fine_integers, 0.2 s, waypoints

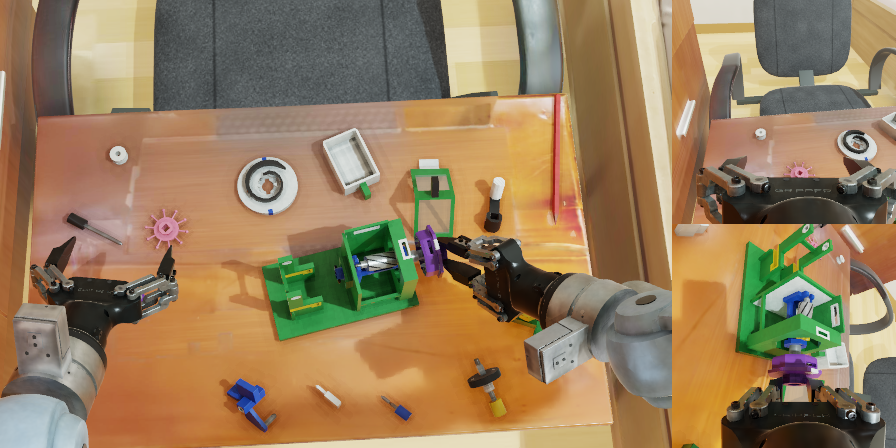R 399 -141 61, 53 55 -64, 70 15 70, 26. L 408 210 131, 79 -13 -60, -15 -99 2, 104. Camera 102 -2 1099, 31 -2 -95, -5 -100 0
39870,-14143,6061,15108,22636,12475,2590,40828,20952,13070,27299,-1942,13602,10360

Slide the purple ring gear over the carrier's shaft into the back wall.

39684,-13518,6198,15105,22662,12484,1524,40827,20952,13070,27299,-1942,13602,10360
